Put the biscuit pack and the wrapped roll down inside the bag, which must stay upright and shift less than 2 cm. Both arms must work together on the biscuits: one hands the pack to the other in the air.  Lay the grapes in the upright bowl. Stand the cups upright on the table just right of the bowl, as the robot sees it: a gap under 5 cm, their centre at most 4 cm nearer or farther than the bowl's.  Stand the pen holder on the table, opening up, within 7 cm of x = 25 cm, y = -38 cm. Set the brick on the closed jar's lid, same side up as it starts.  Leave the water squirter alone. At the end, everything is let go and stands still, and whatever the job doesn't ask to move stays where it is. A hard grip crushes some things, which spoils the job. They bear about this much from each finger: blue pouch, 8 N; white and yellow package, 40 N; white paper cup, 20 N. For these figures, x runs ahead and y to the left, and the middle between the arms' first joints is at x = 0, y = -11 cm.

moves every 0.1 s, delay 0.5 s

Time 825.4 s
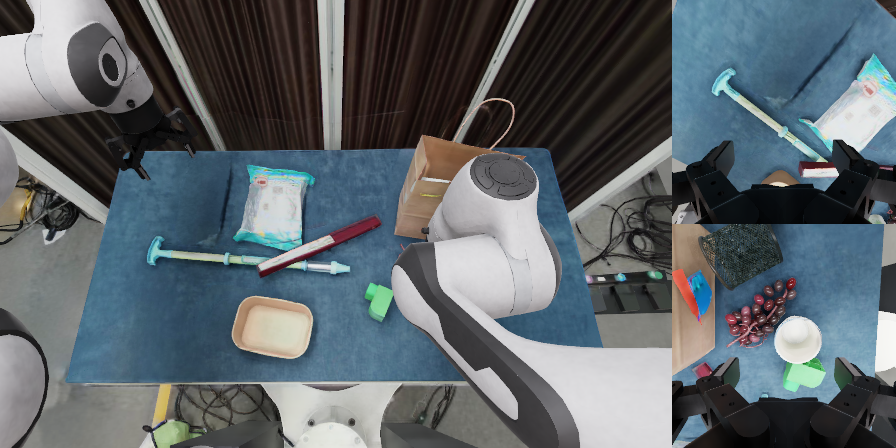C565 R543671302500600499492499400085e560549201 L418655351507598481581505558085e424559248

R495517495502496501500
R495515495502496501500
R495514496503497501500
R495514495503497501500
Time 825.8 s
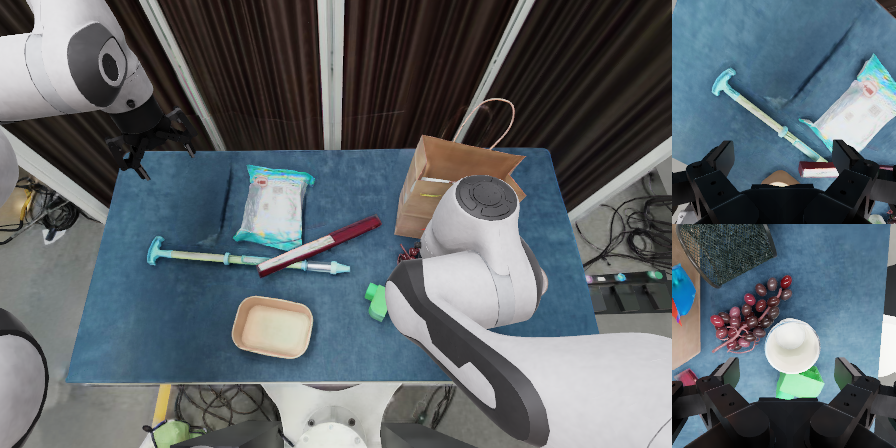C565 R543679300500600498493498400085e558549206 L418655351507598481581505558085e424559248

R495514495502497501500
R495512495502497501500
R495509497502497501500
R495506498503497501500
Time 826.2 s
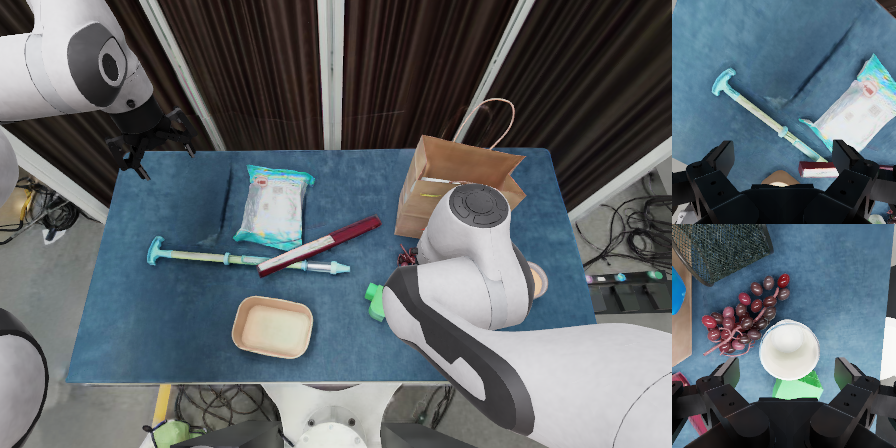C565 R542683299501600498494498400085e557549209 L418655351507598481581505558085e424559248

R495505498503497501500
R496504498503497501500
R496504497503497502500
R497503497502498501500
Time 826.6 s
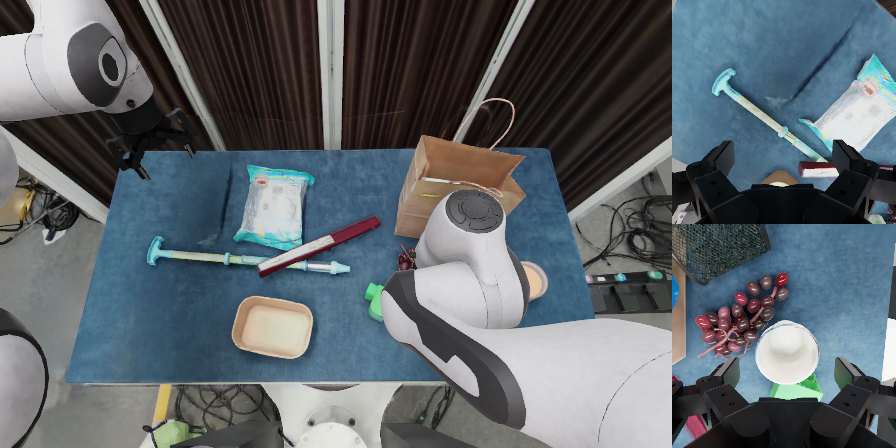C565 R542686299501600497495497400085e557549211 L418655351507598481581505558085e424559248

R498502497
hold
hold
R501498500
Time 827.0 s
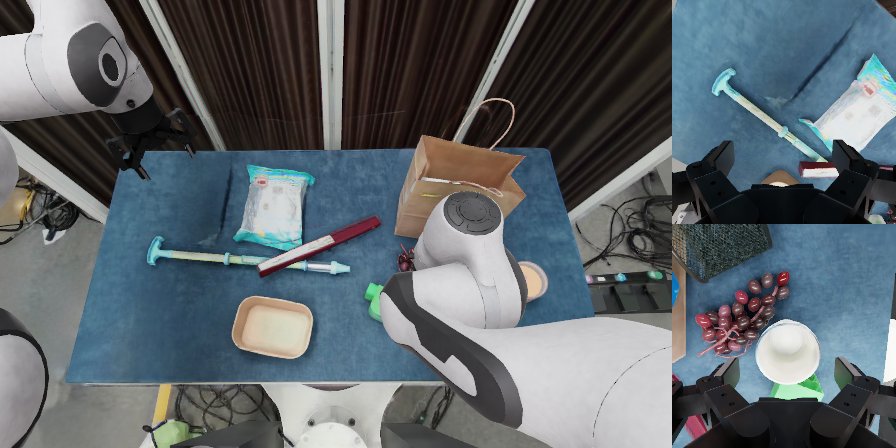C565 R542687299501600498496498400085e557549211 L418655351507598481581505558085e424559248

R501498500
hold
hold
R499498500
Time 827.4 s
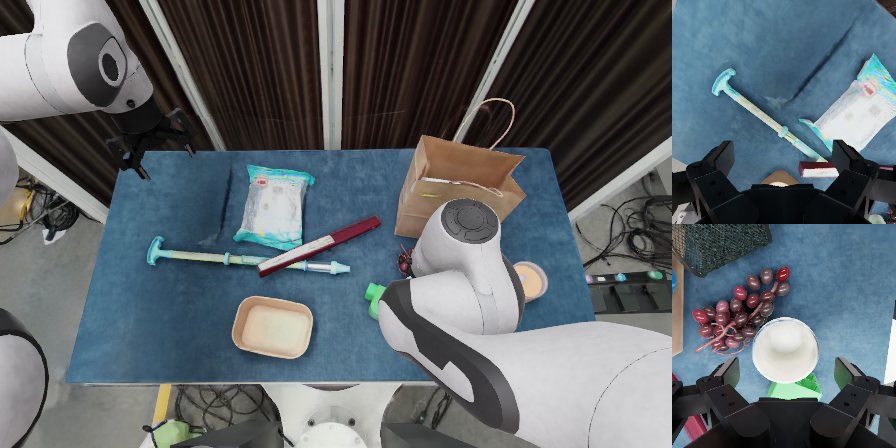C565 R541688298501600500498500400085e557549211 L418655351507598481581505558085e424559248

hold
hold
hold
hold
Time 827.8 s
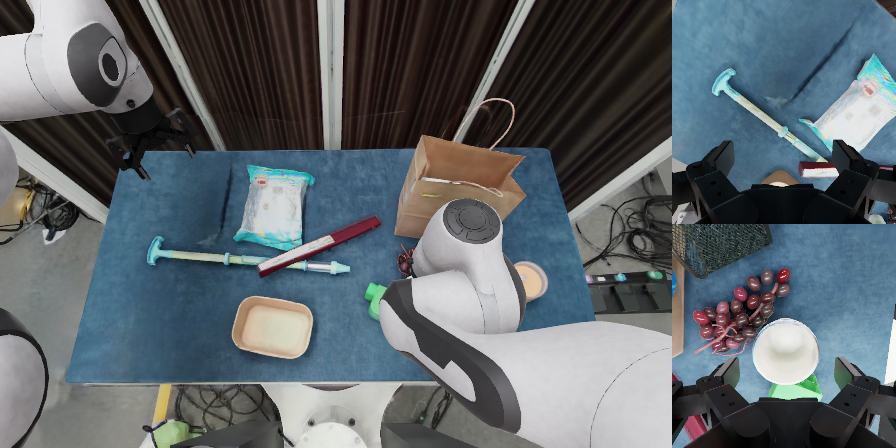C565 R541688298501600500497500400085e557549211 L418655351507598481581505558085e424559248

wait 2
R501511499
R501520500
R501526501
R500524503
R500524504
R499522505
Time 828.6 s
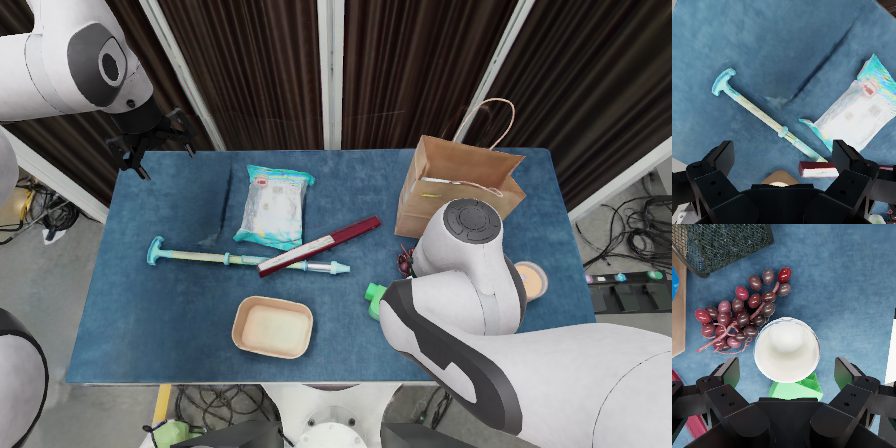C565 R541687298500600500498500400085e557549211 L418655351507598481581505558085e424559248

R499521505
R499519505
R499518505
R500517505
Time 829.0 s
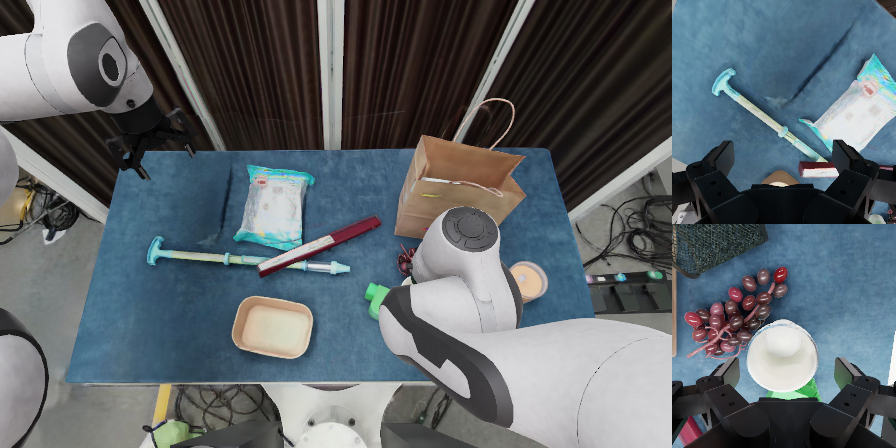C565 R541692297500600500497500400085e556549214 L418655351507598481581505558085e424559248

R500517505
R500516505
R499513505
R499510505
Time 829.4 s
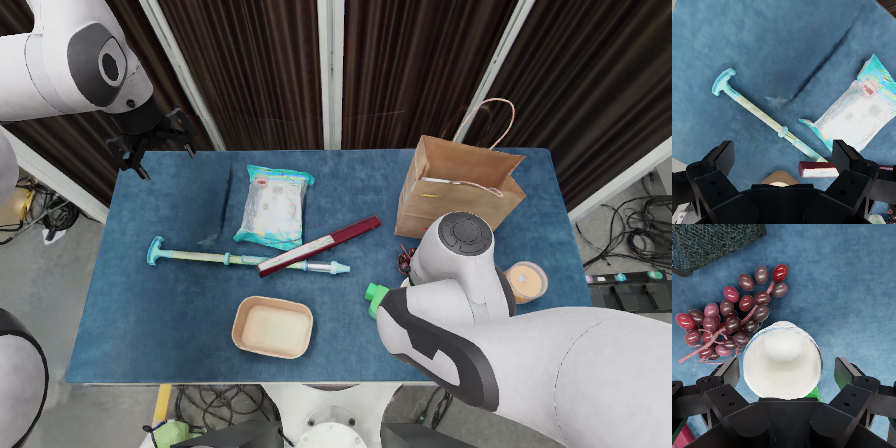C565 R541696297500600500497500400085e554550219 L418655351507598481581505558085e424559248

R499508505
R499507505
R499506505
R499506505
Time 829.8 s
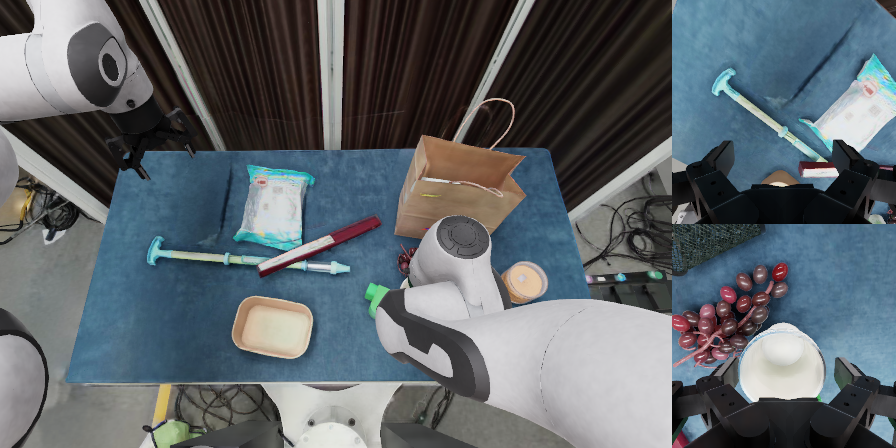C565 R541699297500600500497500400085e554550222 L418655351507598481581505558085e424559248

R499505504
R499503504
R500501503
R500499502
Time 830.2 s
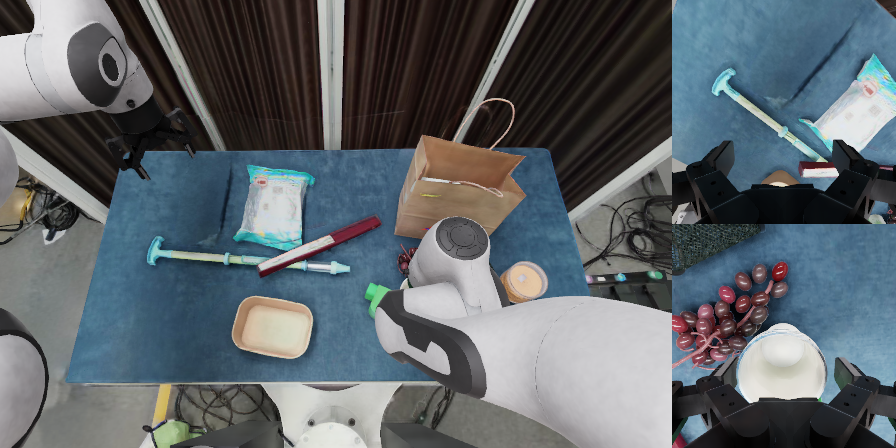C565 R541700297500600500497500400085e553551223 L418655351507598481581505558085e424559248

hold
hold
hold
hold
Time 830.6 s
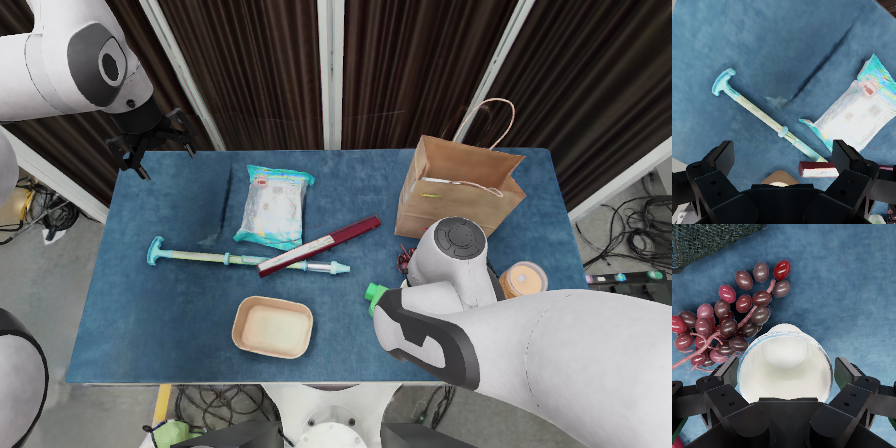C565 R541701298500600500497500400085e552551225 L418655351507598481581505558085e424559248

hold
hold
hold
hold
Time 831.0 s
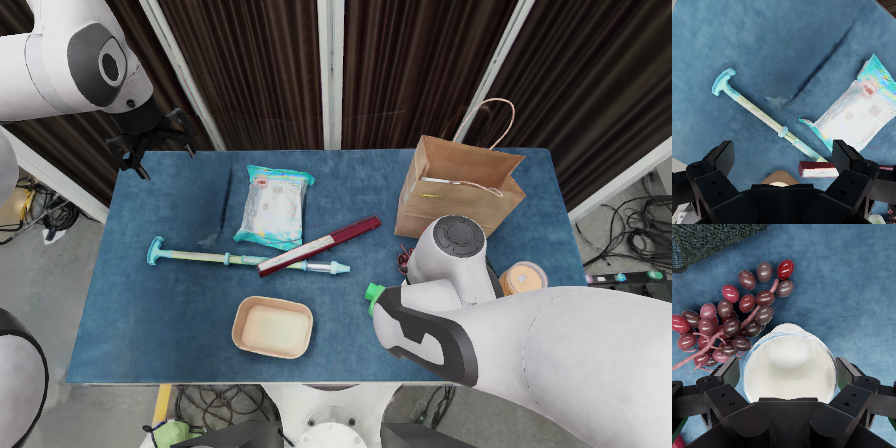C565 R541701299500600500497500400085e552551226 L418655351507598481581505558085e424559248

hold
R500499499500500500482
R500499499500500500482
R500499499500500500485
R500499499500500500494
R499475498500501500500
R498451498500503500500
R498454498500503500500
R500464499501503500500
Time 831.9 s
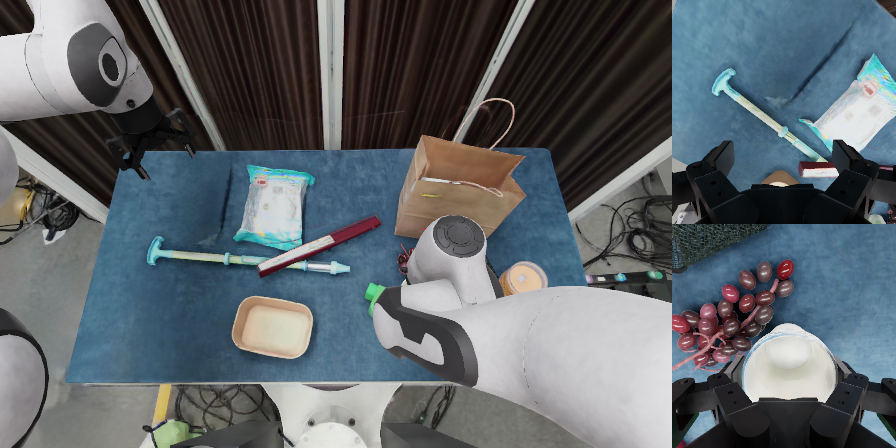C565 R541701299500600500497500400070e552551225 L418655351507598481581505558085e424559248

R502480498
R503494496
R504501495
R504503496
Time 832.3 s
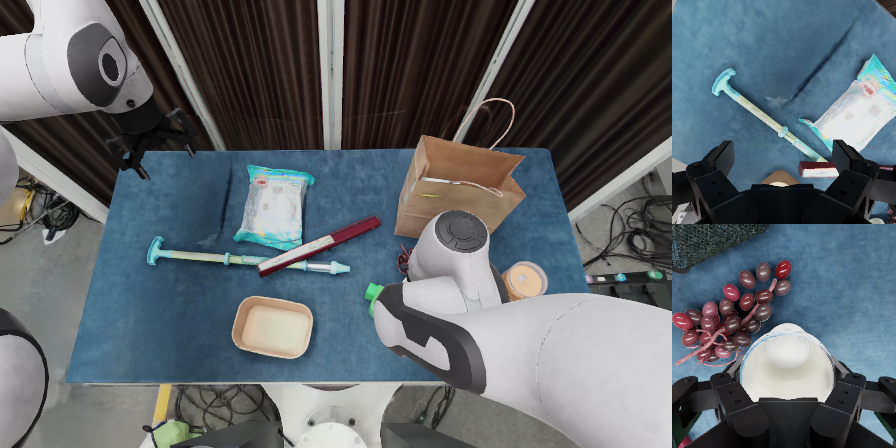C565 R540696298500600499497499400067e554550221 L418655351507598481581505558085e424559248

R504502497
R503501499
R502500501
hold
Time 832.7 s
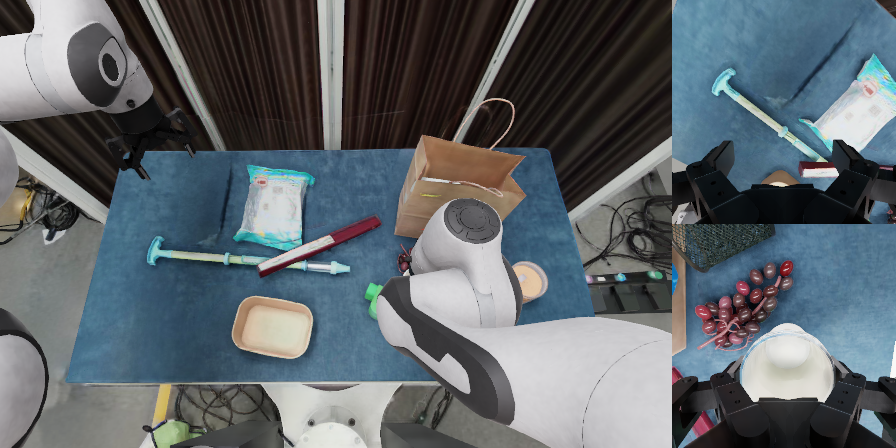C565 R540689299498600500496500400067e556549213 L418655351507598481581505558085e424559248

hold
hold
hold
hold
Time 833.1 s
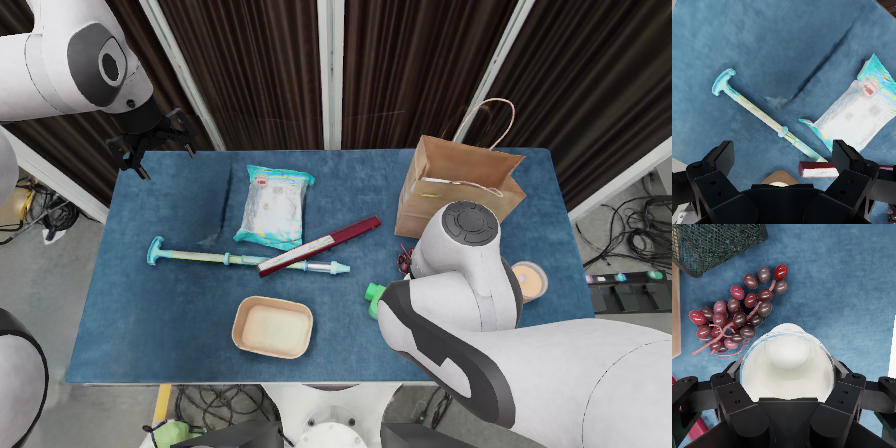C565 R540689298500600500495500400067e556549213 L418655351507598481581505558085e424559248

R483484494500506500500
R467469487500512500500
R456468483501513500500
R451471481502513501500
R451480479501513502500
R462489481500510502500
R463498480500510502500
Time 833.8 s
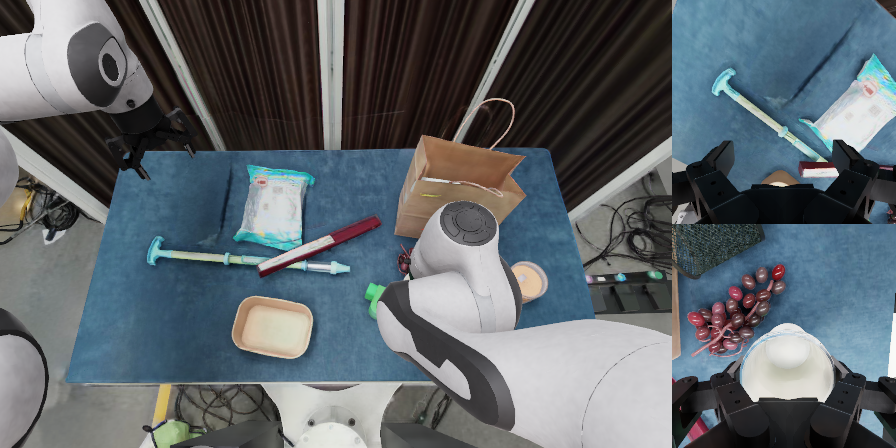C565 R539688297501600499491499400067e556549211 L418655351507598481581505558085e424559248

R461504479500511502500
R456507477499512503500
R462506481499509503500
R464515484500510503500
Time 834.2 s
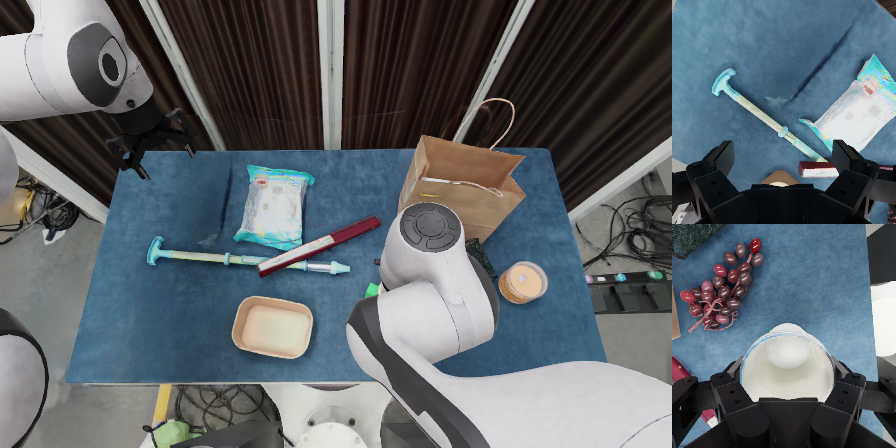C565 R526681293502600500479501402067e556549203 L418655351507598481581505558085e424559248

R465524485500511503500
R463531486500512503500
R468529488500509503500
R475531492500507503500
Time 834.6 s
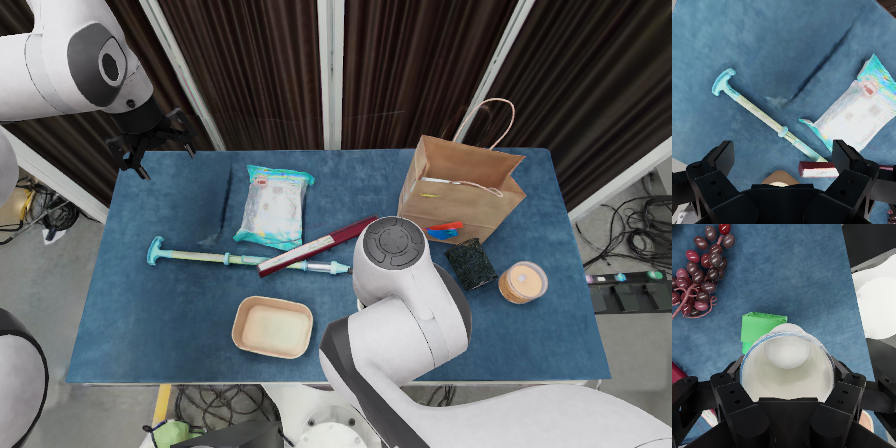C565 R516680288502600500468501405067e554549202 L418655351507598481581505558085e424559248

R482530496500506503500
R487529499500505503500
R489527499500504503500
R491523500500503502500
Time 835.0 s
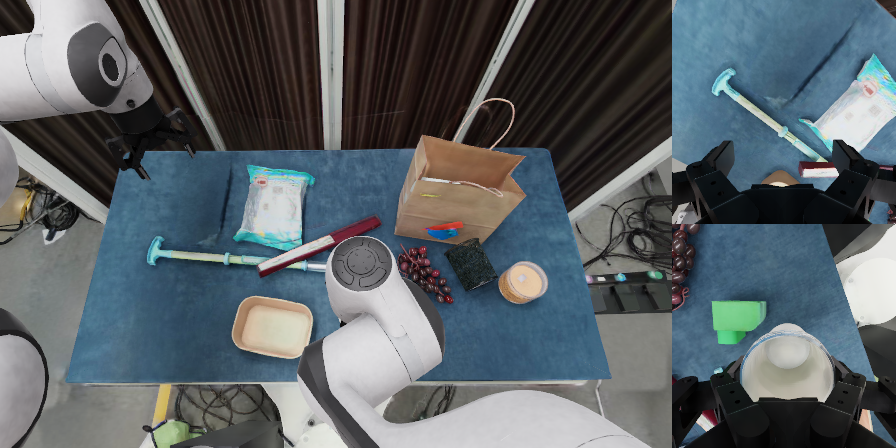C565 R507685283503600500459501409067e552549204 L418655351507598481581505558085e424559248

R492520501501503502500
R492517502501502502500
R492515502
R493515502501502502500
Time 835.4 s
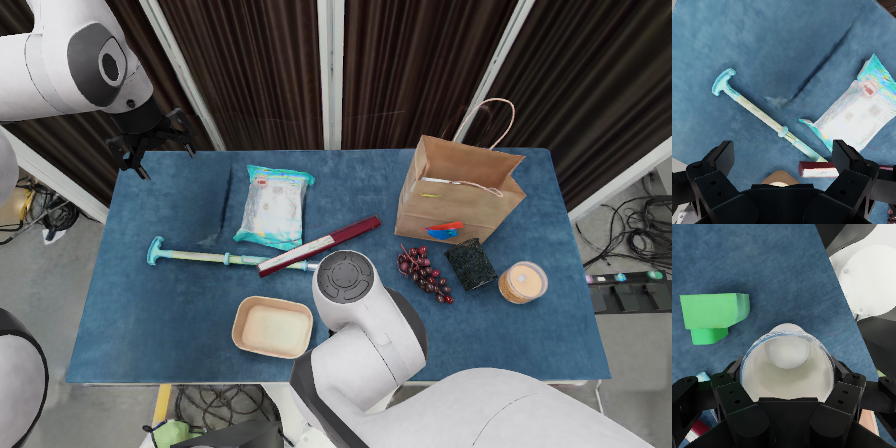C565 R503692281502600499454500411067e548549211 L418655351507598481581505558085e424559248

R493514502
R494512503
R494509503
R494507504
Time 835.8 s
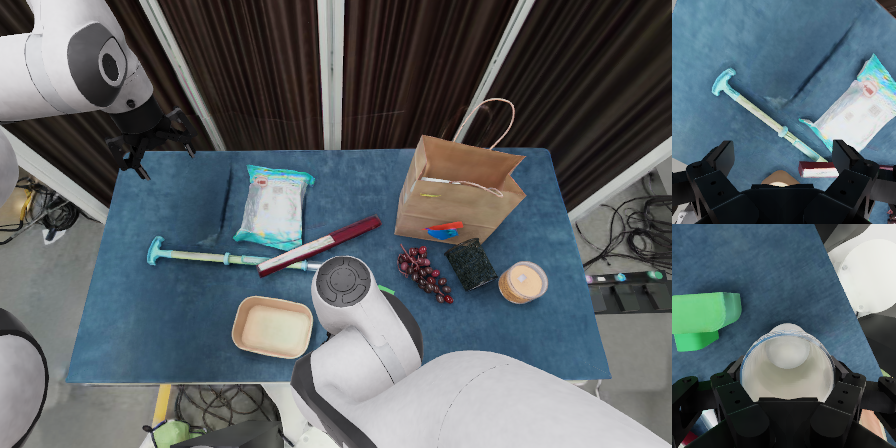C565 R502697281502600499451500413067e546550216 L418655351507598481581505558085e424559248

R494505504
R494504504
R495504503
R497503502
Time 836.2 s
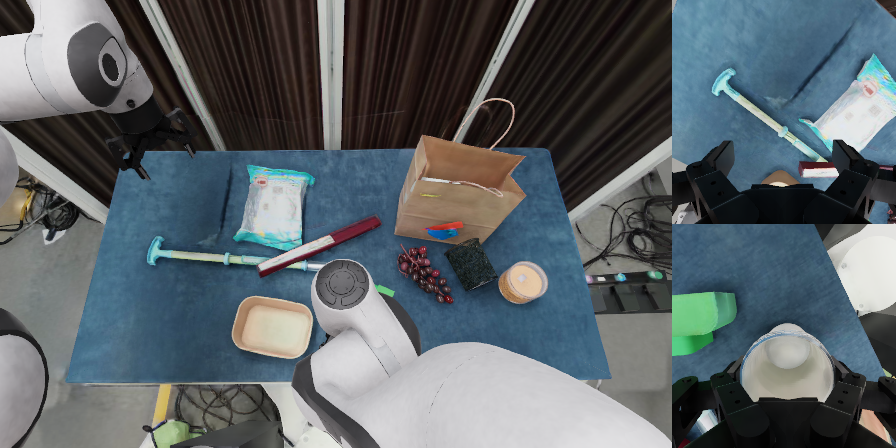C565 R502699280501600498450499413067e545551219 L418655351507598481581505558085e424559248

R497502501
R498501501
hold
hold
